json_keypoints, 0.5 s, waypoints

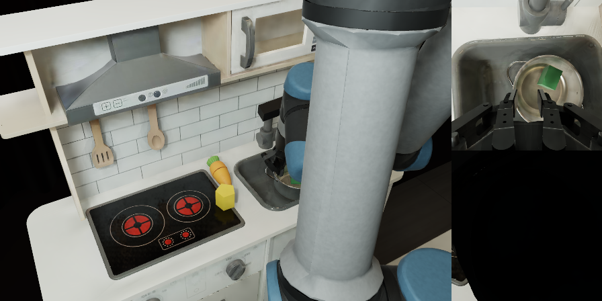R 438 -102 28, 29 -16 -94, -11 -99 13, 28. Camera -113 355 641, 68 -37 -63, -48 -88 0
{"arm": {"points": [403.7, -83.0, 140.9, 441.0, -78.5, 24.4, 435.9, -125.8, 30.9]}}

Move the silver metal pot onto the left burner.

{"arm": {"points": [393.7, -62.6, 132.8, 425.3, -62.0, 15.1, 430.5, -103.3, 24.0]}}
